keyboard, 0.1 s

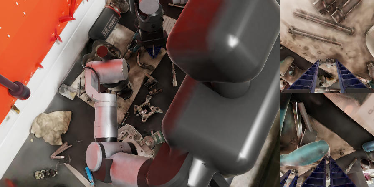R 64 1140 426, 7 93 -37, 98 1 20, 9. L -40 1139 294, 17 98 6, -36 0 93, 43. Camera 1154, 1 97 23, 100 -1 0

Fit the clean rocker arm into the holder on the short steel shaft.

R> x9 L> x9
